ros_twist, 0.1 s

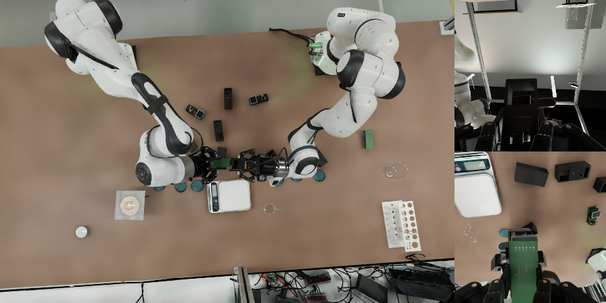R 496 -58 335, -11 62 -78, -99 -1 13, 35. L 502 -7 267, -9 -95 29, 100 -9 0, 41. Camera 584 -39 1525, -11 1 -99, 7 100 0

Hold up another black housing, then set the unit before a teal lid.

right_twist: {linear: {x: 0.001, y: 0.007, z: -0.007}, angular: {x: 0.00, y: 0.00, z: 0.00}}
right_gripper: {position: 0.000}
left_twist: {linear: {x: 0.000, y: 0.000, z: 0.000}, angular: {x: 0.00, y: 0.00, z: 0.00}}
left_gripper: {position: 0.001}
